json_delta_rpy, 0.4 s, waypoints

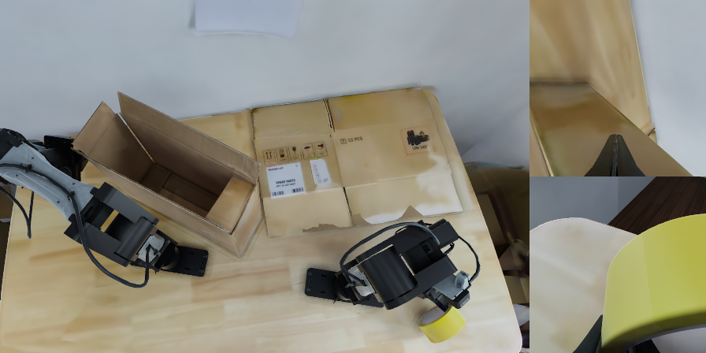R -7 -474 51, -64 -66 -39, -73 69 3, 14. L 179 429 209, 56 -10 -82, 83 3 56, 0. Camera -99 -40 970, 36 6 -93, 16 -99 0

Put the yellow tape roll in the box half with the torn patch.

{"right": {"position": {"x": -4.1, "y": 0.2, "z": 8.1}, "rotation": {"roll": -2.5, "pitch": 1.7, "yaw": -1.5}, "grip": 0.00}, "left": {"position": {"x": -0.4, "y": -1.0, "z": -0.1}, "rotation": {"roll": 0.5, "pitch": 0.1, "yaw": 0.1}}}
